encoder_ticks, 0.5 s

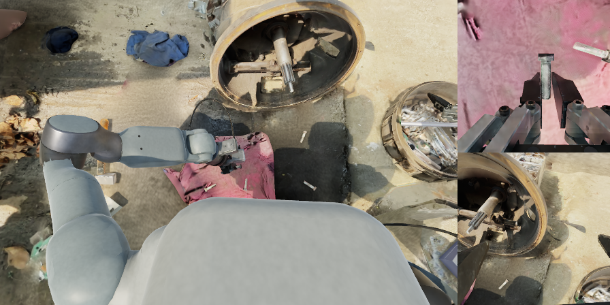R joints -131 28 102 113 63 -34 -34, 426 -452 537, 76 32 -57, 39 -92 1, 101. L joints 9 -57 82 -85 -51 29 8, 303 19 41, -2 -38 -93, -97 -21 11, 12. Camera 95 33 1187, 22 1 -97, 5 -100 0
558,2369,3213,3328,2767,1661,1656,101,2154,1395,2987,1078,1468,2381,2137,12

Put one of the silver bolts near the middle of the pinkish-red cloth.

558,2369,3213,3328,2767,1661,1656,101,2029,1333,3127,1108,1366,2392,2081,0
